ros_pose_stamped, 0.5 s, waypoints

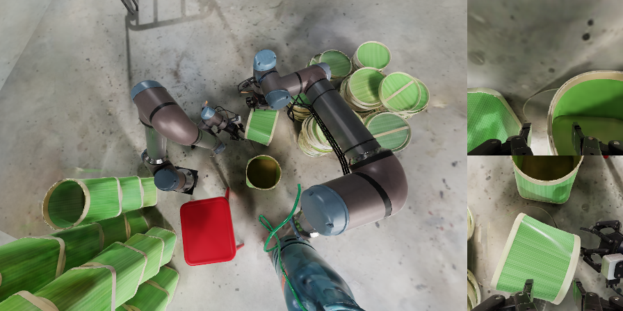R 468 16 370, -6 -2 -100, -26 97 0, 49. L 376 93 131, -10 -69 -72, 99 -9 -6, 49. Camera 82 1 1137, 14 13 -98, 20 -98 -10
right_pose: {position: {x: 0.4684, y: 0.0155, z: 0.3704}, orientation: {x: 0.129, y: -0.991, z: 0.006, w: 0.032}}
right_gripper: {position: 0.0493}
left_pose: {position: {x: 0.3760, y: 0.0928, z: 0.1306}, orientation: {x: 0.677, y: 0.633, z: -0.294, w: 0.233}}
left_gripper: {position: 0.0494}

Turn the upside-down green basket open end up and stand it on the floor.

right_pose: {position: {x: 0.4684, y: 0.0155, z: 0.3708}, orientation: {x: 0.129, y: -0.991, z: 0.006, w: 0.032}}
right_gripper: {position: 0.0496}
left_pose: {position: {x: 0.3728, y: 0.0714, z: 0.1078}, orientation: {x: 0.678, y: 0.633, z: -0.291, w: 0.235}}
left_gripper: {position: 0.0022}
